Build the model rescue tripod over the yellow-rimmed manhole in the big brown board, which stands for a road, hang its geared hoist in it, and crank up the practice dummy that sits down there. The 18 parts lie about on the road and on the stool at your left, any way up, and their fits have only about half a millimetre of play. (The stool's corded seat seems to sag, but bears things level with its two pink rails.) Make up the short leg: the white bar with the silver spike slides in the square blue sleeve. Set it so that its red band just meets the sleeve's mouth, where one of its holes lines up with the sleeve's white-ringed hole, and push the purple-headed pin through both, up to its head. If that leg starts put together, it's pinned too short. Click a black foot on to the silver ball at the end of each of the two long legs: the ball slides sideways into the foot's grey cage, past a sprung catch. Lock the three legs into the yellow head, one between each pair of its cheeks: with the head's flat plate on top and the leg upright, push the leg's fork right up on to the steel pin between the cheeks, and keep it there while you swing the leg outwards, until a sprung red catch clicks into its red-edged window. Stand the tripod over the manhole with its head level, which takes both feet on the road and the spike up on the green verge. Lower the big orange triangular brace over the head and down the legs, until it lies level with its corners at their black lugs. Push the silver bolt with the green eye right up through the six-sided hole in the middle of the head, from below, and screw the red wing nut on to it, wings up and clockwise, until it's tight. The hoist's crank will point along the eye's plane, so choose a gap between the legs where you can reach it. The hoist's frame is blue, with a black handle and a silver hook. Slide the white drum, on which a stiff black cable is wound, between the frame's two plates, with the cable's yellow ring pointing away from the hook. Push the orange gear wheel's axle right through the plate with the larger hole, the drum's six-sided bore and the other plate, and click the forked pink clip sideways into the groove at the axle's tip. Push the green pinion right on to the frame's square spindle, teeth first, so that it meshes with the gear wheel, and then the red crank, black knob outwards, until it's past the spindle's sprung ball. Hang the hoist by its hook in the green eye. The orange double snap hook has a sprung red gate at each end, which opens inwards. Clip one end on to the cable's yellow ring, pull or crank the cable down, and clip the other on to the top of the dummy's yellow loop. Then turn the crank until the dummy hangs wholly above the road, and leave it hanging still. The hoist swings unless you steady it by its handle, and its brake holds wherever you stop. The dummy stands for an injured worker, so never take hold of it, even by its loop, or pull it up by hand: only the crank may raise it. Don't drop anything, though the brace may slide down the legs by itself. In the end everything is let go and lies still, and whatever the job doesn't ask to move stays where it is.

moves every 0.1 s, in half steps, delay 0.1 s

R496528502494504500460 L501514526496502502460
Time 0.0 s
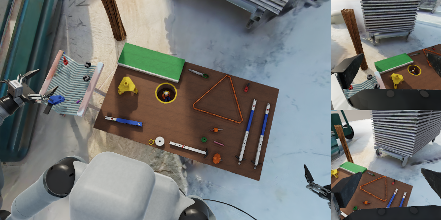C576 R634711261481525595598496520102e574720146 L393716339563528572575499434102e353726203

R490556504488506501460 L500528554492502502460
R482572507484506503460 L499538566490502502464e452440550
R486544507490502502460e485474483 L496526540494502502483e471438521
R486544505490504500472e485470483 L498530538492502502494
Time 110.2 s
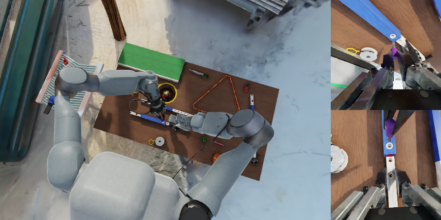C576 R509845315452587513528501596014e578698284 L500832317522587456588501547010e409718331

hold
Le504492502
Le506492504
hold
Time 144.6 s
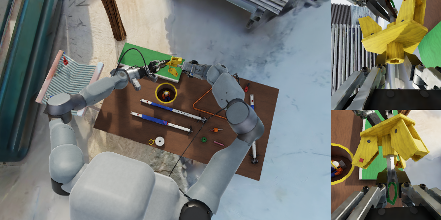C576 R525813393450573547526461588013e572700289 L509811400588518543487598486026e389749311

R486500503
R490500500
R494500500
R494500500
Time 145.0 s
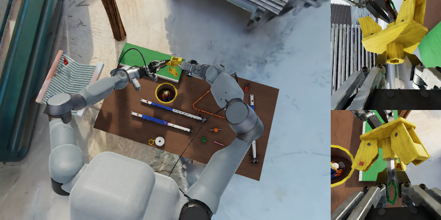C576 R523813393450573547526461588013e572700289 L509811400588518543487598486026e389749311

R494500500
R494500500
R496500500
R496500500
hold
R498500500500500500516
R498500500500500500516
R498502498500500500514
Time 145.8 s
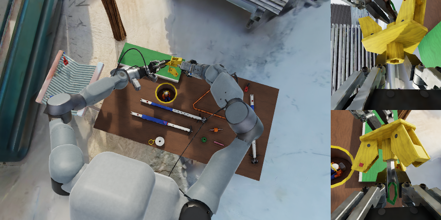C576 R523813393450573547526461588023e572701289 L509811400588518543487598486026e389749311

R500502498500500500505
hold
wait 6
R519474481
R538446462
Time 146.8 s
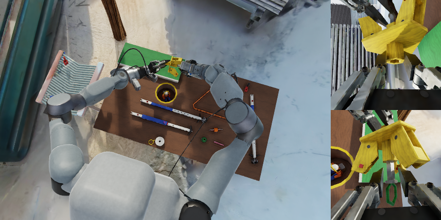C576 R523812392450573547526461588027e574698287 L509811400588518543487598486026e389749311

R552428458
R544428454
R540432450
R542432452
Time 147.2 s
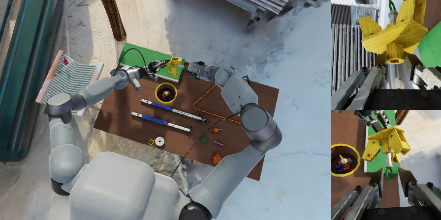C576 R534798383450572548526460588027e583686278 L509811400588518543487598486026e389749311

R544432452
R544432452e545458434
R544432452e543464430
R540428456
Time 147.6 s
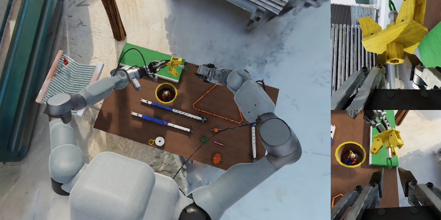C576 R544785374450573547526461588027e591677267 L509811400588518543487598486026e389749311

R521454475
R508486492
R498504494
hold
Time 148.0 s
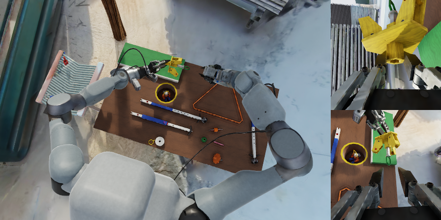C576 R546779371450572547526460588027e595674260 L509811400588518543487598486026e389749310

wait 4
L502498498500500498490e502504498
L510490492504502496490e504510494
L521482483508506492490e508518490
L531472475512508489490e511526483
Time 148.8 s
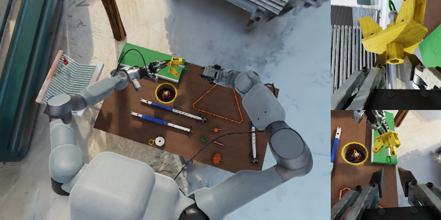C576 R546779371450573547526461588027e595674260 L512808397590513541490599491026e390752309

L533466473513508487490e511534475
L529460467517508485490e511542469
L528458463519506483490e514546463
L520460459519506481490e514548457
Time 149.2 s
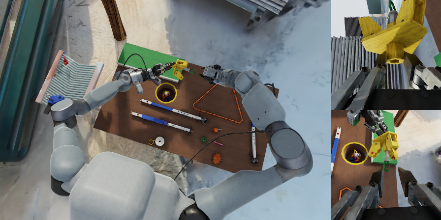C576 R546779371450573547526461588027e595674260 L518801391593500536498600503026e393758304

L514462455521506481490e516550451
L500468458521504483490e516552445
L486480461519502487490e513550439
L476488461518500489490e511546437
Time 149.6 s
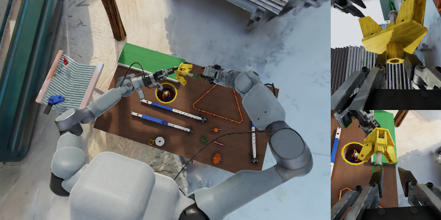C576 R546779371450573547526461588027e595674260 L520794381594485530510598519026e396768293

L470496461516500489490e513544435
L466504461516500491490e515540435
L460516466512498495490e513536435
L455526470510496498490e507530438
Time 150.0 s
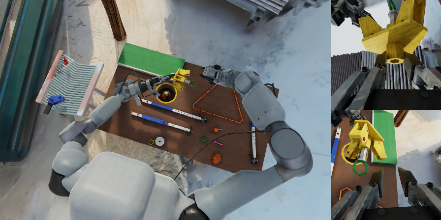C576 R546779371450573547526461588027e595674260 L513795370594476526515594531026e399777280

L457526470508496500490e507524444
L461528474506496500490e506520450
L465524478e504514458
L473522483502498502490e505510468
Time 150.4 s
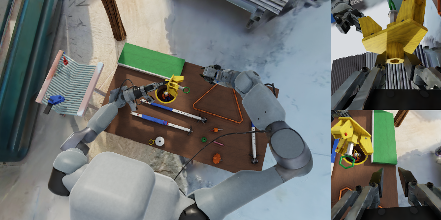C576 R546779371450573547526461588027e595674260 L507800365593475526515592535026e400780272

L484516491e501506480
L492502500e500502492
hold
hold
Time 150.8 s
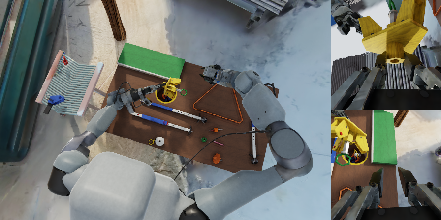C576 R546779371450573547526461588027e595674260 L505802364593476526513592536026e400781269

hold
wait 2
R491516484490500508528
R482532467481502517528
R482540461477504521521
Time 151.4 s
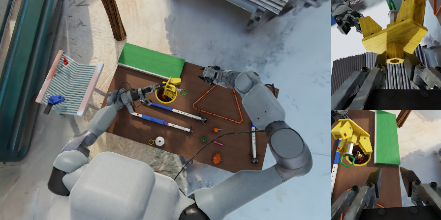C576 R544782367446573542528469591049e595676261 L505802364593476526514592536026e400781269

R482536463477504521506
R484536465477504521500
R482536465477504521500
R491522482489504513500
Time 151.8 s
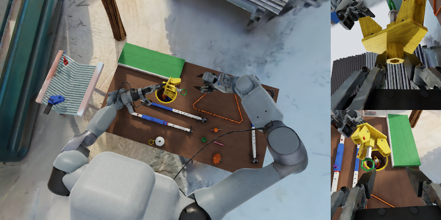C576 R539789358436570530533490594055e595681263 L505802364593476526514592536026e400781269

R493520486490502510500
R489518482487502513500
R491526478487502513500
R496514490492502506500
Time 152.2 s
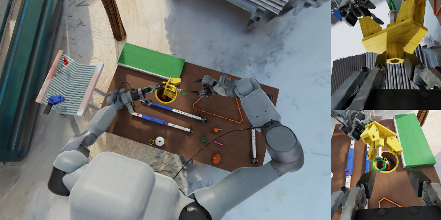C576 R537794353431568525535501594055e596686264 L505802364593476526514592536026e400781269

R496510494494502506500
R494508494494502506500
R496512490494502506500
R496508492494502506500
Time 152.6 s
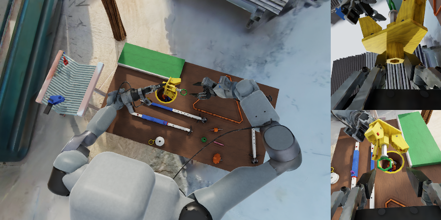C576 R536796351428566522535506593055e596689265 L505802364593476526514592536026e400781269

R498508494494502506500
R498508496494502504500
R498508496496502504500
R498506498496502504500e504516496
